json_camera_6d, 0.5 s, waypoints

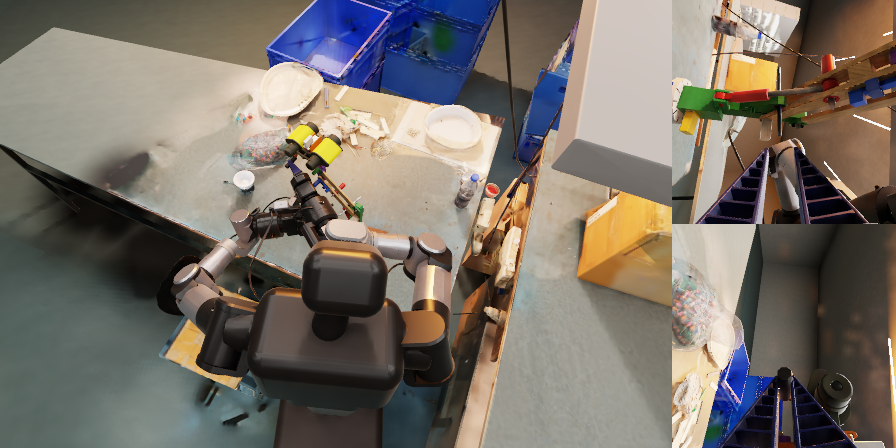R -138 -179 1088, -52 -74 41, -10 -43 -90, 13. L -27 -24 1182, 98 -19 -7, -18 -67 -72, 27. Camera 1221, 1 -49 -87
{"right": {"position": [-0.138, -0.179, 1.088], "rotation": [-0.846, 0.511, -0.149, -0.101, -0.429, -0.898], "gripper": 0.013}, "left": {"position": [-0.027, -0.024, 1.182], "rotation": [-0.087, -0.714, 0.695, -0.180, -0.675, -0.716], "gripper": 0.027}}

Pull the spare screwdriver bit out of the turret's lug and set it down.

{"right": {"position": [-0.138, -0.179, 1.088], "rotation": [-0.846, 0.512, -0.149, -0.101, -0.428, -0.898], "gripper": 0.000}, "left": {"position": [-0.006, -0.026, 1.187], "rotation": [0.007, -0.568, 0.823, -0.358, -0.770, -0.528], "gripper": 0.026}}
